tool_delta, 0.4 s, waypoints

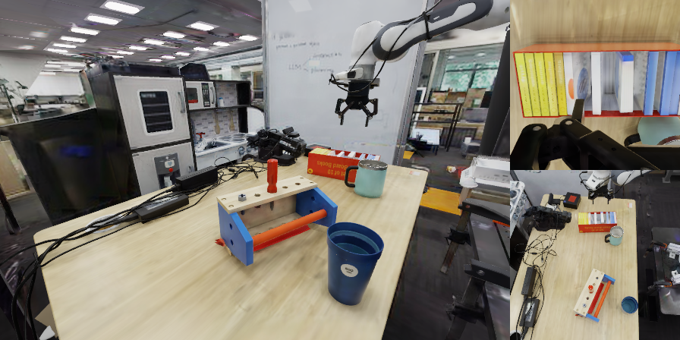R 392 131 857, 1 100 0, 82 -1 -57, 88. Camera 342, -1 34 94, 100 1 0

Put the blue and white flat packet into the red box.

R496513470496498498501
